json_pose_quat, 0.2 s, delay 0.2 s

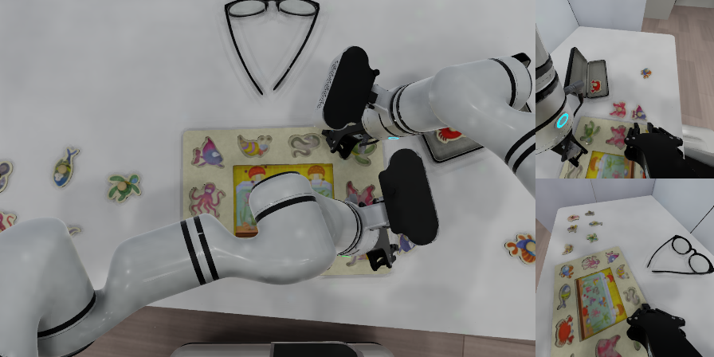R 416 -56 18, 15 40 -90, 94 -34 1, 0. L 256 -129 48, 7 -41 -91, -98 -18 1, 26. Camera 151 2 852, 23 4 -97, 1 -100 -4
{"right": {"position": [0.416, -0.056, 0.018], "rotation": [0.124, -0.799, -0.559, -0.183], "gripper": 0.000}, "left": {"position": [0.256, -0.129, 0.048], "rotation": [0.140, 0.750, -0.625, 0.163], "gripper": 0.026}}

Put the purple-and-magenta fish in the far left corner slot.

{"left": {"position": [0.259, -0.137, 0.043], "rotation": [0.146, 0.748, -0.623, 0.177], "gripper": 0.025}}
